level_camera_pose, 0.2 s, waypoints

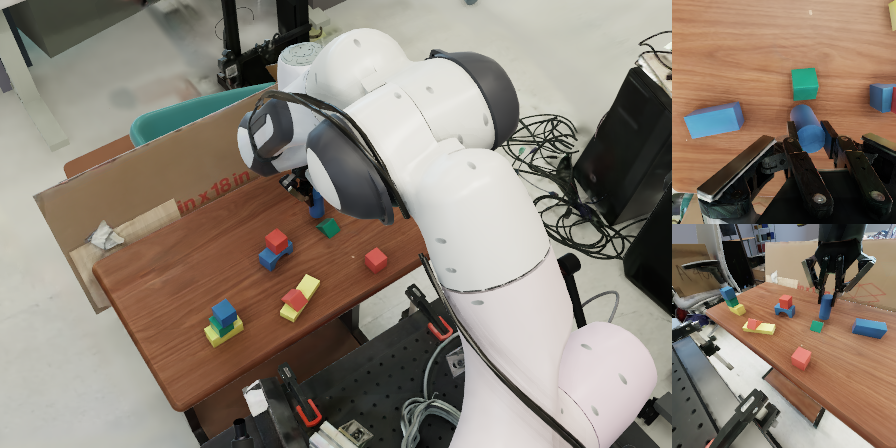R -36 1082 854, 4 100 0, -78 3 -63, 30. Camera 1146, 0 81 59, 100 0 0
R491770464504600500422503437030

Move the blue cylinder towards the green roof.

R489773466500600500423500436000
